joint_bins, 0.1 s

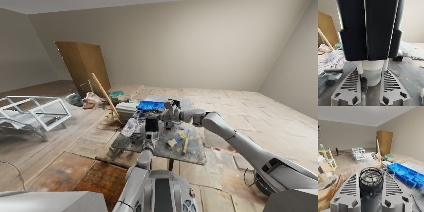R joints -52 -40 -29 -121 42 -38 14, 433 80 251, 54 79 -29, 83 -56 1, 92. L joints 91 -3 18 -108 4 21 13, 430 77 30, 93 -6 -37, -7 -100 0, 78. Base. Camera -119 25 632, 87 -1 -50, -1 -100 0

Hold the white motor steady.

128 128 128 128 128 129 128 172 128 128 128 128 128 128 128 149 128 128 128
